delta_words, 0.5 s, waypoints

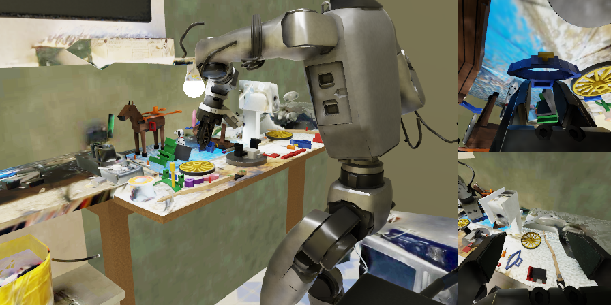R 293 99 1115, -91 26 33, 35 3 94, 82. L -73 261 940, -29 96 -6, 24 1 -97, 28. Camera 302, 0 29 96, 100 0 0

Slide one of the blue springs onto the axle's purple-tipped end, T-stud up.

R right 0 tipaway 0 open 1 L right 11 up 33 near 32 tipaway 17 ccw 11 tipright 31 close 28
